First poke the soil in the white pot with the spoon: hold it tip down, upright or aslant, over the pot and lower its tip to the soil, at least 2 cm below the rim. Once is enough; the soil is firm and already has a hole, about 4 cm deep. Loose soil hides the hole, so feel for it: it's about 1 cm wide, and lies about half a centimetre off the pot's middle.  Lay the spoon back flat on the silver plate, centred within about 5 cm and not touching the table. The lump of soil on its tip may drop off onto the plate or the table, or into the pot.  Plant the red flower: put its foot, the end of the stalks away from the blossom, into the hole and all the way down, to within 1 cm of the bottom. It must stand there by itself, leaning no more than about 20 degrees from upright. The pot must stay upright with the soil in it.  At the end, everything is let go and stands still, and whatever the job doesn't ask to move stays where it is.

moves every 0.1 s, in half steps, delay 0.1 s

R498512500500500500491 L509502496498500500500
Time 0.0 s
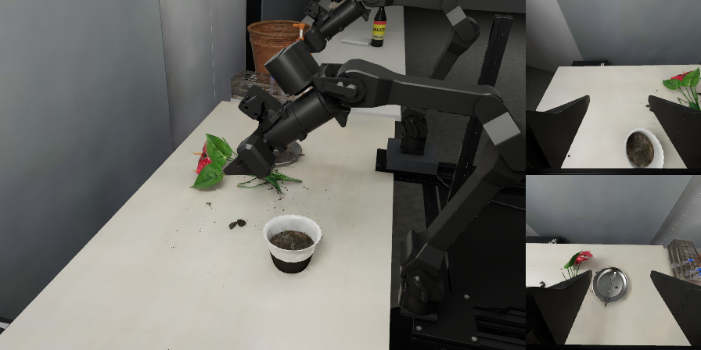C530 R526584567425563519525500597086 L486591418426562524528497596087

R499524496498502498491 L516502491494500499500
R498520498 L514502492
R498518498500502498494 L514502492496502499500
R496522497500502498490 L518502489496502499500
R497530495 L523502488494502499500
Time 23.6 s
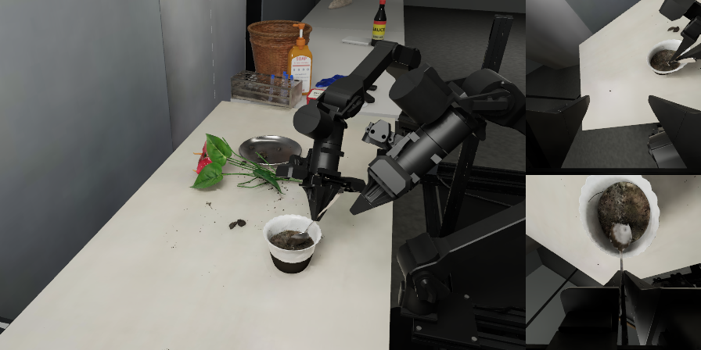C530 R529631428483580443588538527003 L537598393434575495541541582086

R506446511
R508436524505498505497
R506436534507498505497
R504460535506496503497
R498480532504498503497
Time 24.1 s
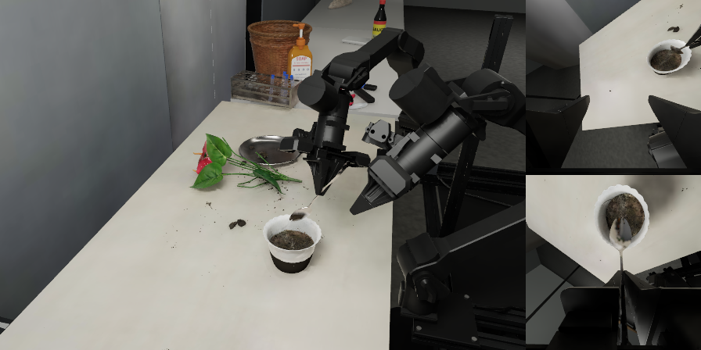C530 R530617434481582446587540530003 L537598393434575495541541582086

R499494528
R499494528504498501497
R499492530506498503497
R499492530
R498494520
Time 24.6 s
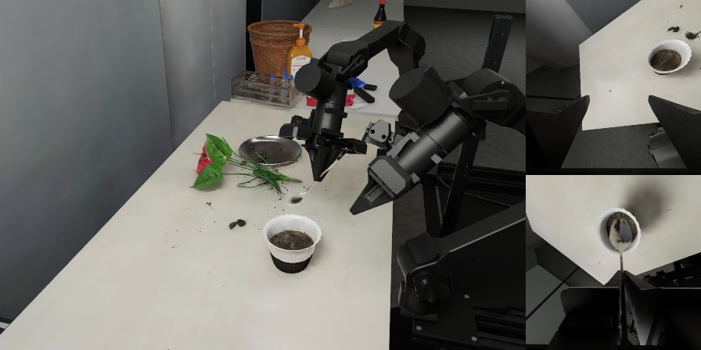C530 R530615442481583448586540533003 L537598393434575495541541582086

R499498518502500500497
R498502524504498501497
R497500530
R499502530504498503497
R499500528
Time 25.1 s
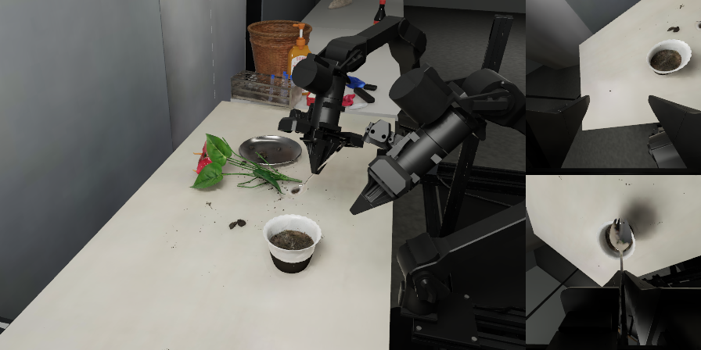C530 R530616448481585450585539534003 L537598393434575495541541582086

R499500528504498503497
R497502530
R497500530504498501497
R499500518
R499500518504500503497
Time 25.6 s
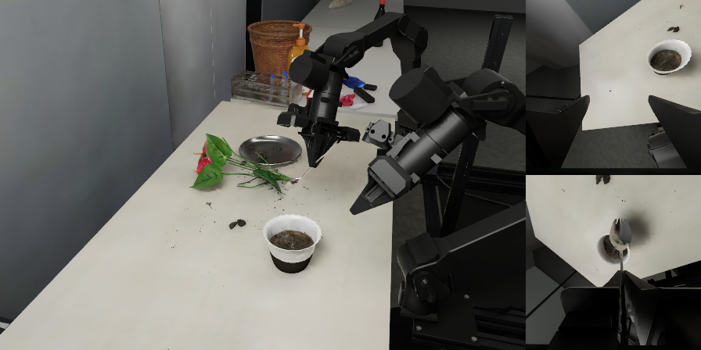C530 R529616454481586452584540537003 L537598393434575495541541582086

R498500524
R497500530504498503497
R497500530
R499500530504498501497
R499500530
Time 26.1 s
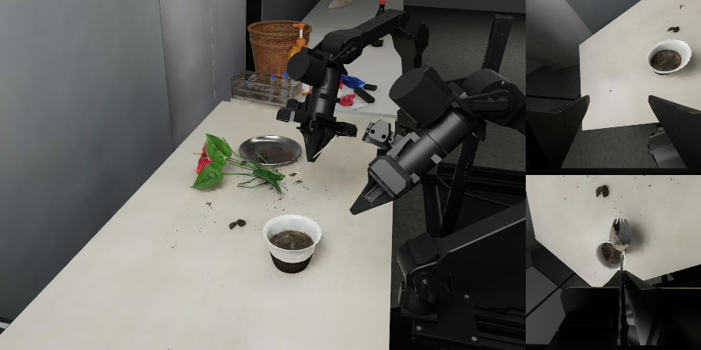C530 R529616462480587454583540538003 L537598393434575495541541582086

R497500530504500503497
R497502528504498503497
R499500518
R499500518502498500497
R498500524504500501497
